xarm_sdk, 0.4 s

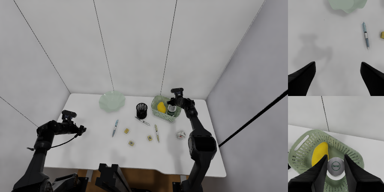R 528 -261 179, 67 16 -72, 22 -98 -1, 29. L 270 327 197, 47 -13 -87, -22 -97 2, 81. Camera -83 -67 965, 63 2 -78, 5 -100 2
right.set_servo_cartesian([527.5, -261.3, 178.6, -179.3, -43.6, 12.2])
right.set_gripper_position(250)
left.set_servo_cartesian([269.8, 327.1, 197.0, 178.6, -29.1, -12.1])
left.set_gripper_position(692)

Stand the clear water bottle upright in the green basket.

right.set_servo_cartesian([531.8, -267.4, 171.5, -180.9, -44.6, 12.8])
right.set_gripper_position(160)
left.set_servo_cartesian([265.8, 329.3, 191.0, 180.2, -27.7, -14.8])
left.set_gripper_position(701)
